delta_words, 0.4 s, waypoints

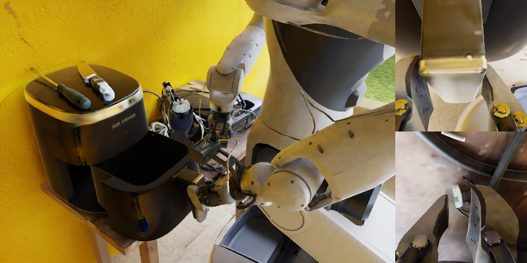R 67 603 896, -7 100 1, -96 -7 27, 14. L 2 490 546, -70 52 48, 56 0 83, 42. Camera 619, 0 52 85, 100 0 0

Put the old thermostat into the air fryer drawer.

R right 1 down 5 tipaway 0 open 1 L left 1 cw 1 close 42
